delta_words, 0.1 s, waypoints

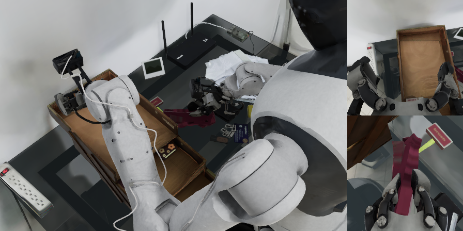R 65 1068 882, -78 62 -9, -11 1 99, 20. L -257 780 710, -50 60 62, 78 1 62, 120. Camera 1137, 0 78 63, 100 0 0

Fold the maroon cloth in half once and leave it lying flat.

R right 2 up 2 near 12 tipaway 13 close 2
